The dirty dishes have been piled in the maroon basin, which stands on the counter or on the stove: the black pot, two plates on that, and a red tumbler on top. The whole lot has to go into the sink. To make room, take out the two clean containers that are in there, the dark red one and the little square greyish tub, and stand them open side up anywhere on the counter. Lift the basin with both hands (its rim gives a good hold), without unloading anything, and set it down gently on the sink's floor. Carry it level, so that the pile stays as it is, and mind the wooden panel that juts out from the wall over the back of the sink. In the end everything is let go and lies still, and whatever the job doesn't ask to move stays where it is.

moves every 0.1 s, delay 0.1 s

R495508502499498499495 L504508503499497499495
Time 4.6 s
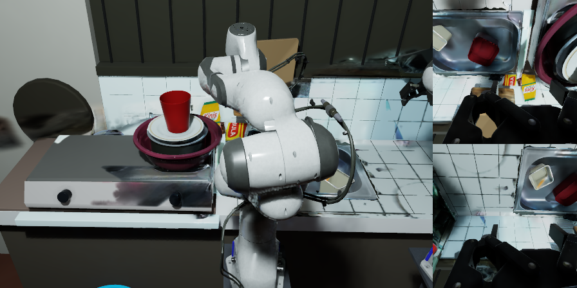C531 R664641542502587549400501501088e678600392 L516644548503589546400501505089e524598399

R489516504498497499495 L507517507498494499495
R481527506497494498488 L512527511498489498489
R475535509497492498492 L516534515497487498493
R472539511497491498487 L518538517497485497488
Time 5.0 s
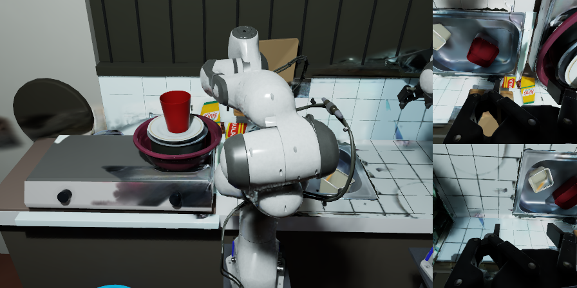C531 R663644542502588547400502500082e678598393 L517648549502589545400502502082e524597400

R470540511496491498493 L517539518496484497493
R470540511496491498488 L516539518496483497488
R469540511496491498494 L515539519497483497494
R469540511496490498489 L516539519497483497490
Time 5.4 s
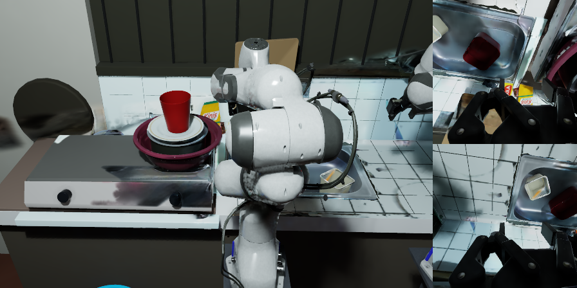C531 R655656545501590543401506491064e679591400 L523660553498591541401504486065e527590408

R470540511496490499494 L516539519497483497495
R470540511496490499488 L516539518497484497489
R470539511496490499493 L516538519497484497494
R470539511496491499490 L516538519497484497491
